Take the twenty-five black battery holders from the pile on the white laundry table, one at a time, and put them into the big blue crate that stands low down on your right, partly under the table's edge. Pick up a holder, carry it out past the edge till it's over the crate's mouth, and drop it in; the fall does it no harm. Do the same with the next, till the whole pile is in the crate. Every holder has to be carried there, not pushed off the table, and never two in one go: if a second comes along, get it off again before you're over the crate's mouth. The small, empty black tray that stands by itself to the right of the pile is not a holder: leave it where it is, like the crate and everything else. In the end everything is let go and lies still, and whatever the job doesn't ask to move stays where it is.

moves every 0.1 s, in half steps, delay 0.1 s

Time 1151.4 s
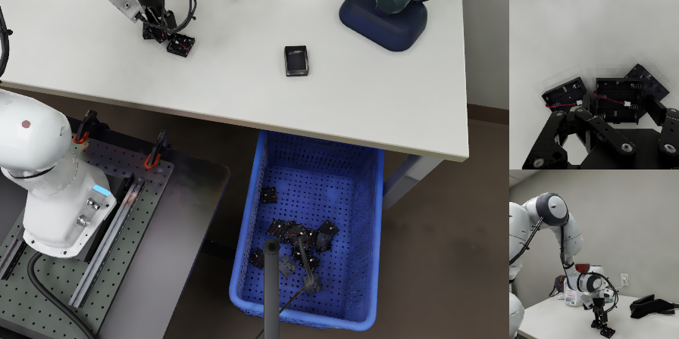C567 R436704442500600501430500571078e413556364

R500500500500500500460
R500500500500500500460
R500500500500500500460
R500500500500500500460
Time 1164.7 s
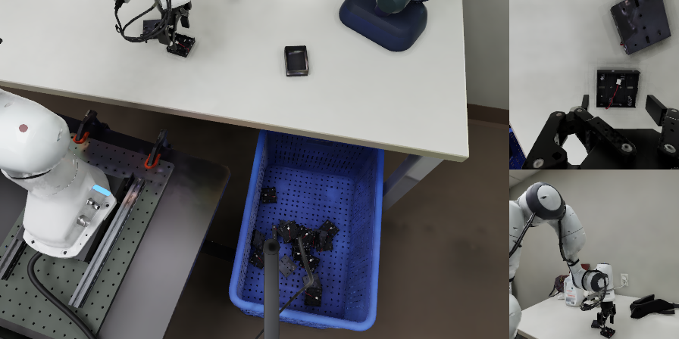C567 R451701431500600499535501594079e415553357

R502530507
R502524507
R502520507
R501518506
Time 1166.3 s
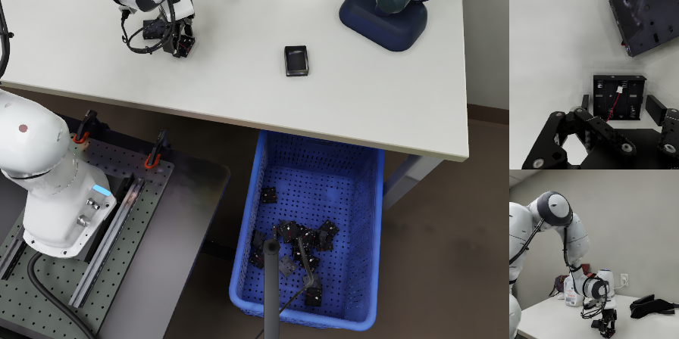C567 R452709432500600500536500593079e417557364

hold
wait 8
R500498500500500500460
R501498498500500500460
R501498498500500500460
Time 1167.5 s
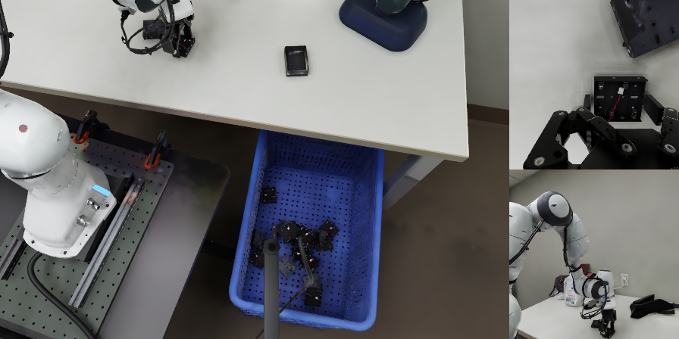C567 R451709432500600500536500593064e417557364

R500498500500500500460
R500498500500500500460
R500498500500500500460
R500452500500500500460
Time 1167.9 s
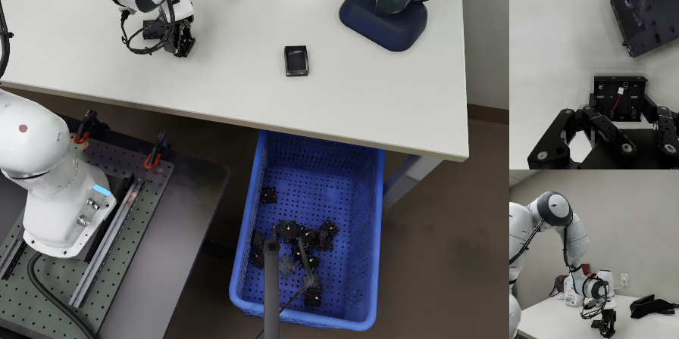C567 R451709432500600500536500593063e417556363

R500406500
R498390499
R498388493
R496420489
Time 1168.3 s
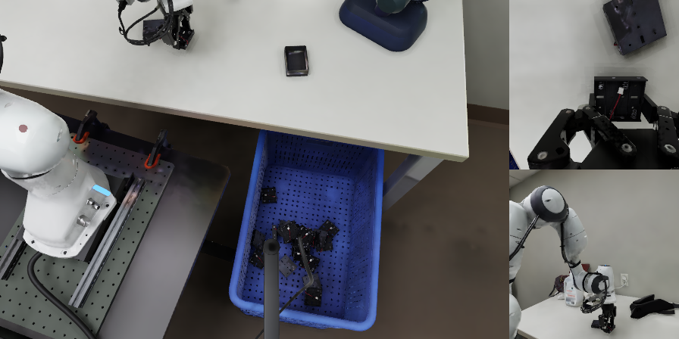C567 R452700433500600501536499593063e415554359

R497456485
R496482483
R497496485
R499498486
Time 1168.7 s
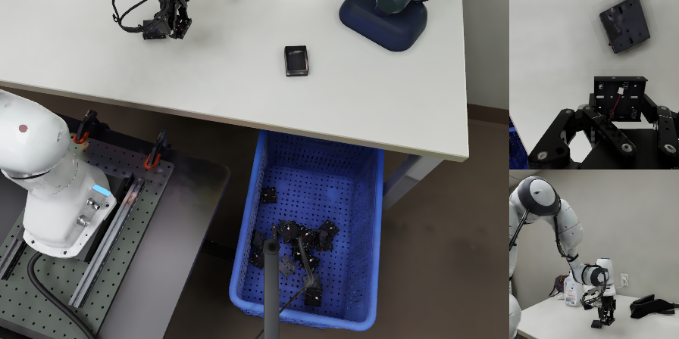C567 R451693433500600502536498593063e413550353

R499496489
R500496490
R502494494
R503494497
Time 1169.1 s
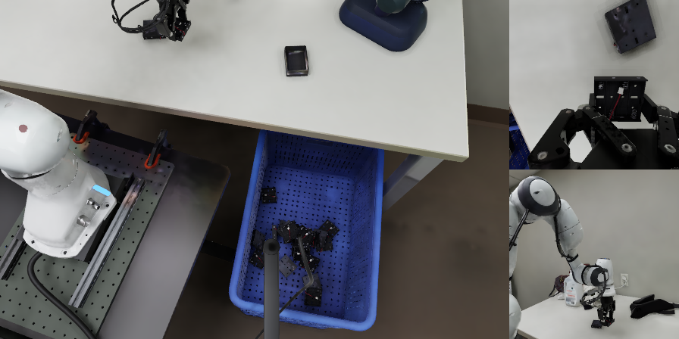C567 R451693432499600500535500594063e413550352

R500496500
R499498502
hold
hold
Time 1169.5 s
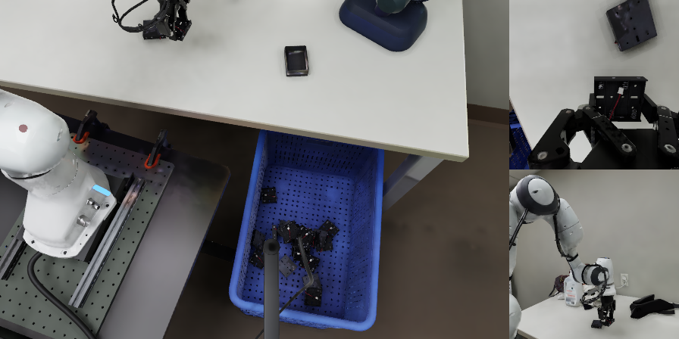C567 R451693432500600500535500594063e413550352

hold
hold
hold
hold
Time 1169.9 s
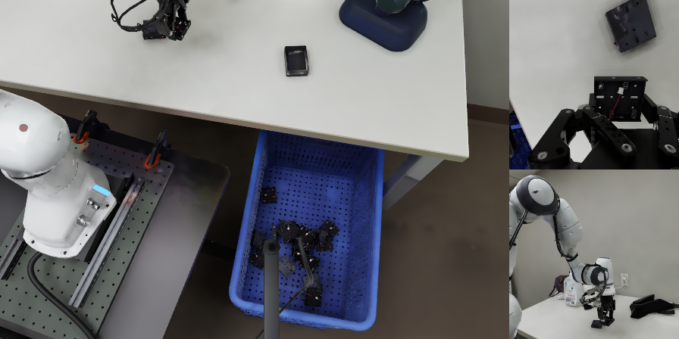C567 R451693432500600500536500593063e413550352

hold
R510500498e503502503
R537500489e509502502
R578500474499504502490e520504501
R626498454499504502490e533508501
R672496429500506503490e547510500
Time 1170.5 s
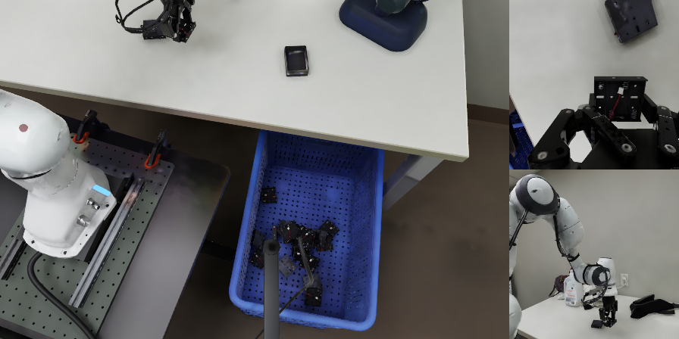C567 R456692429500600500538500592063e414550351

R709496400499506504490e558514499
R730498371501508506490e568518499
R739500342502508507490e574522499
R668506387502502507490e559520504
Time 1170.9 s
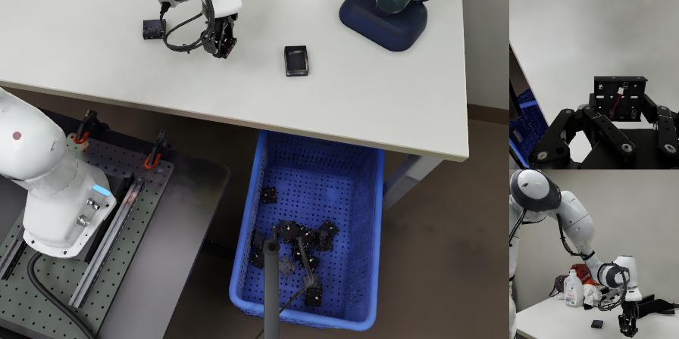C567 R491690408500600499545501589063e421551348

R665504369502502504490e561522501
R662502344502502504490e563524495
R678498297503504503490e568526486
R638500339e557522490
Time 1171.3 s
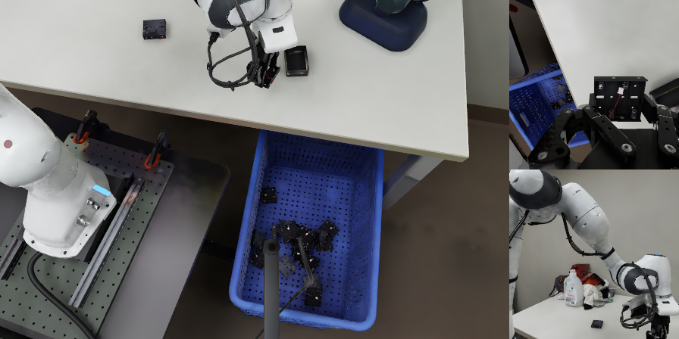C567 R515688383499600499549501587063e428552345

R630498320503502503490e558522486
R615494313503500500490e556522482
R610492290503500500490e557524477
R601490277501500498490e557524472
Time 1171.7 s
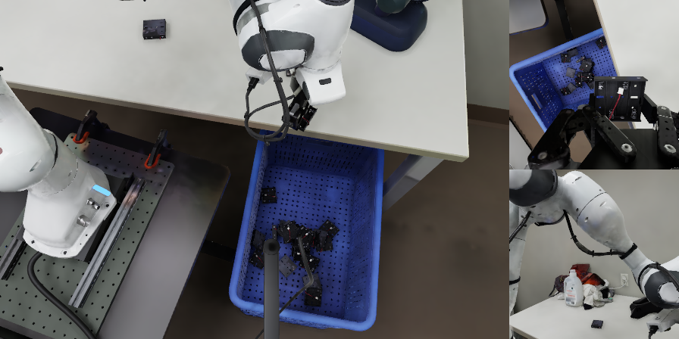C567 R530686356499600499553501585063e433554341

R581490297501500498490e552524475
R560494342e544522482
R542500402e535520492
R531508456503494500490e530518501
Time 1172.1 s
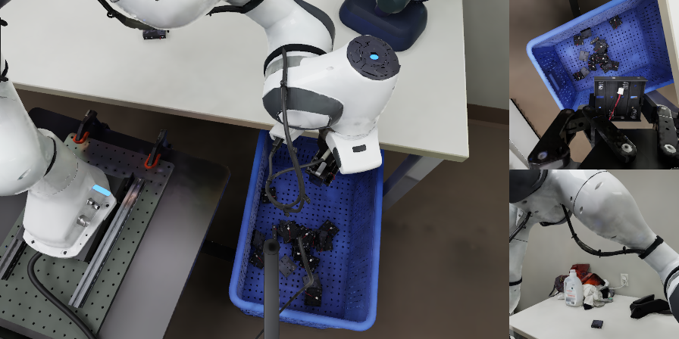C567 R540682323500600499556501583063e438555335

R525512489503494500490
R520514504503494500490
R519514505502494501490
R519512505503494500490
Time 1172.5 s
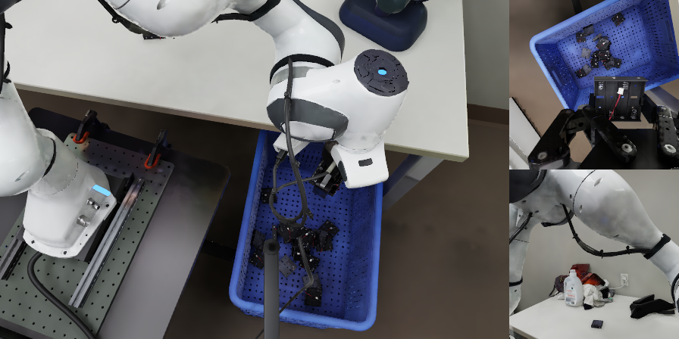C567 R540682321500600499556501583063e439555335

R519512505503494500490
R516510503
R511508499
R507506498
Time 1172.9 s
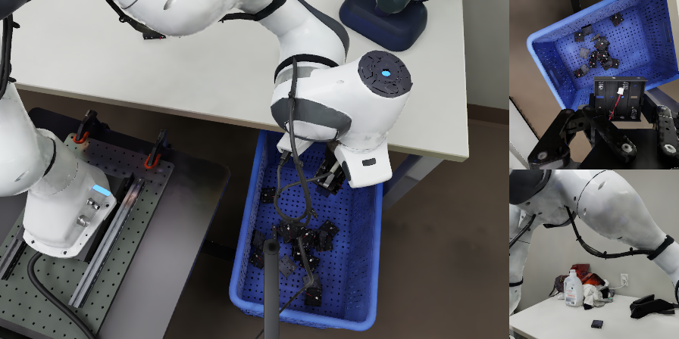C567 R542683322500600500554500584063e441557336

R503502497
hold
R498496499
R497496500
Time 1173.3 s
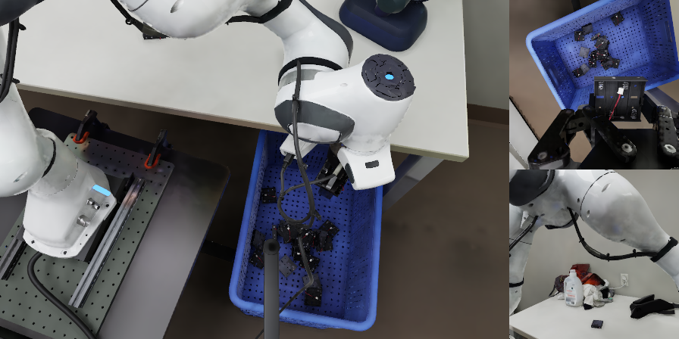C567 R543684321500600500553500585063e442557336

R496496502
R496496502
R496496502
R496496502
R496496502
R496496502
R496496502
R496496502
R496498502
hold
R497502500
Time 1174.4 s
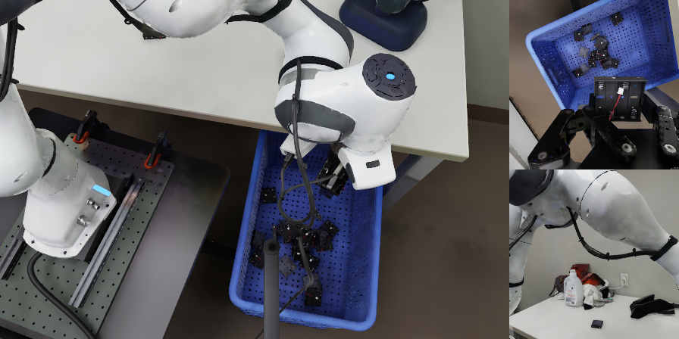C567 R543683321500600500553500585063e442557336

R496502499
R497502500
hold
hold
hold
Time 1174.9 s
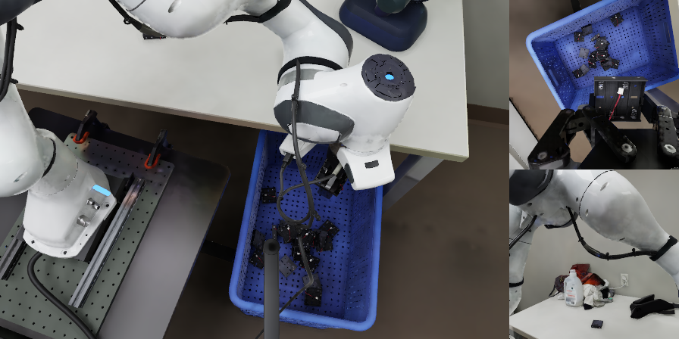C567 R543683321500600501553500585063e441557336

hold
R501498498498500499515
R501496498498500499515
R501496498498500499515
R501498498498500499508
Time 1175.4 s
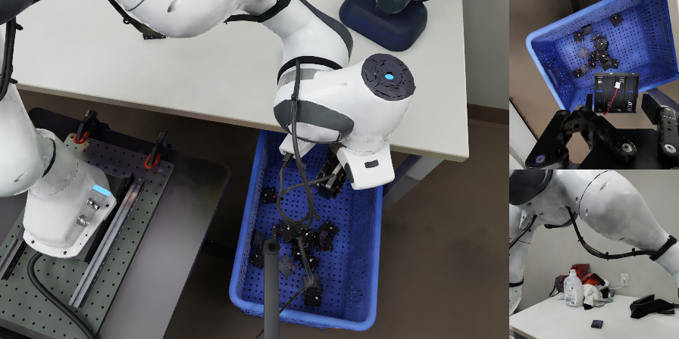C567 R543683321500600501553499585074e441557336

hold
hold
hold
R497504529497490500500e496500507
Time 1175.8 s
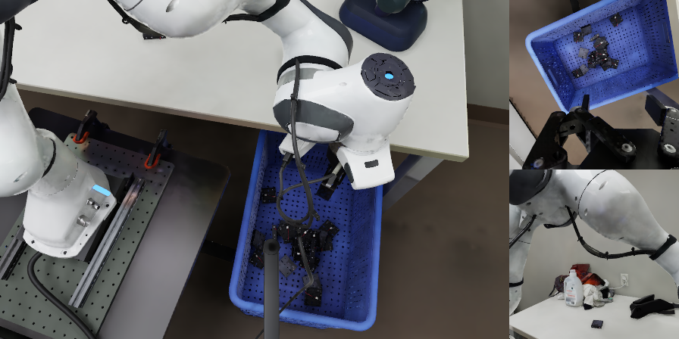C567 R543683322500600501553499585078e441557336

R485512609499464502500e488498524
R455522725500424503500e475494547
R459520702502432501500e477496541
R413526778502404501500e463492555
